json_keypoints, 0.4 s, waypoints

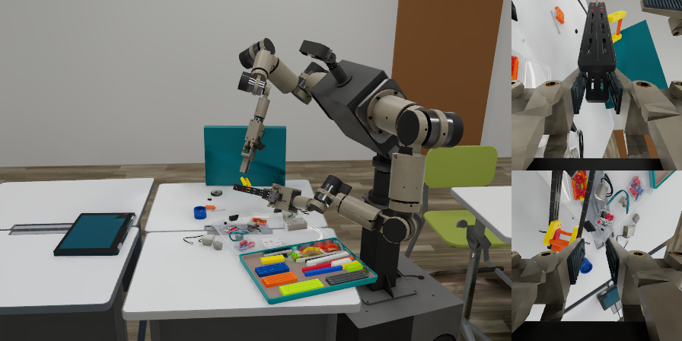R 439 -49 197, 40 29 -87, 49 74 46, 24. L 371 9 109, 20 -96 -21, -33 -27 91, 23. Camera 993 1618 833, -32 -88 -34, -94 34 0
{"right": {"points": [391.1, -83.2, 302.0, 427.9, -65.3, 187.1, 449.3, -32.6, 207.4]}, "left": {"points": [347.1, 123.7, 134.7, 363.4, 3.0, 128.9, 377.7, 14.5, 90.0]}}

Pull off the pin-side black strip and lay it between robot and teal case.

{"right": {"points": [360.0, -66.4, 302.4, 379.6, -42.3, 184.4, 410.5, -17.4, 202.7]}, "left": {"points": [347.0, 123.8, 134.7, 367.2, 6.2, 118.5, 373.8, 11.5, 100.4]}}
